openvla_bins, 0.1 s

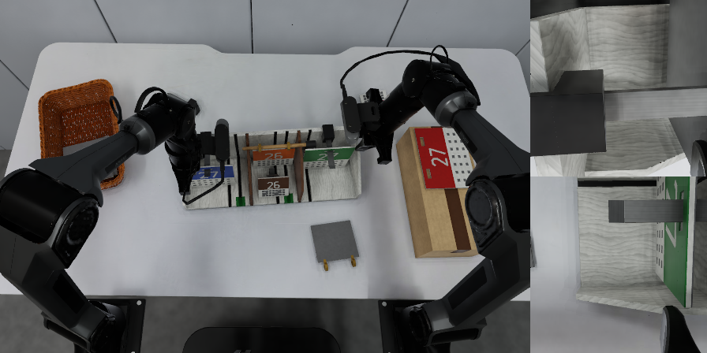R 204 -77 807, -26 34 90, -6 -94 34, 24. L -161 -16 820, -2 36 93, 7 93 -36, 5. Camera 877, 1 -37 -93

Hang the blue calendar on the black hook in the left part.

128 128 128 128 128 128 61 128 127 129 128 128 128 0
